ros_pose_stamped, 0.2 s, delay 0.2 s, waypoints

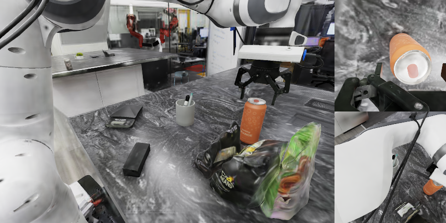R 574 -269 156, -3 1 -100, -10 100 1, 87. Camera 11 -383 385, 66 60 -45, 66 -75 -4
pose: {position: {x: 0.5736, y: -0.2692, z: 0.1561}, orientation: {x: 0.049, y: -0.999, z: -0.004, w: 0.015}}
gripper: {position: 0.0867}

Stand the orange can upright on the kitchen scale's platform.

pose: {position: {x: 0.5737, y: -0.2681, z: 0.1370}, orientation: {x: 0.053, y: -0.999, z: -0.002, w: 0.000}}
